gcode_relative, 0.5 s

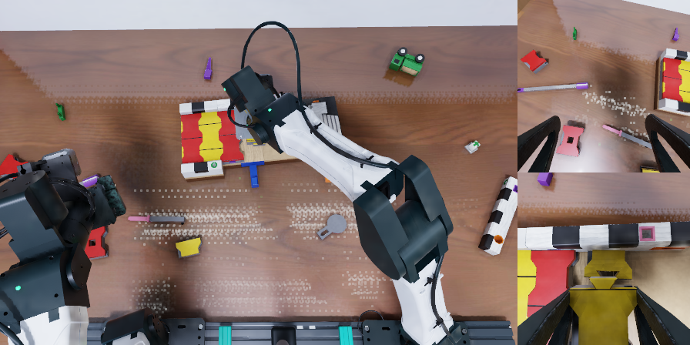R 450 53 80, 51 12 -85, 11 -99 -8, 52. L 245 339 212, 68 25 -69, 33 -94 -1, 80. Camera 54 30 794, 35 2 -93, 0 -100 -2

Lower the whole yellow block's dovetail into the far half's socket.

T1 G91 G1 X-2.6 Y1.4 Z-8.4 A-1.8 B1.5 C-0.8 S11.1
T2 G91 G1 X0.0 Y0.0 Z0.0 A0.0 B0.0 C0.0 S80.0
